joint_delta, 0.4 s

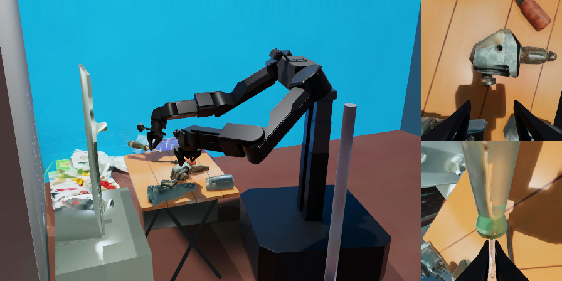R joints -56 11 33 -38 -69 -33 63, 646 -175 71, 27 39 -88, -44 -76 -48, 7. L joints 56 -32 -67 76 69 -24 -64, 496 103 107, 8 -43 -90, -88 -45 13, 52. Camera 591 1778 817, -11 -93 -34, -99 12 0

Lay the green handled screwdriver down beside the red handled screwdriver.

R532439399497459413346493 L500500500500500500500501
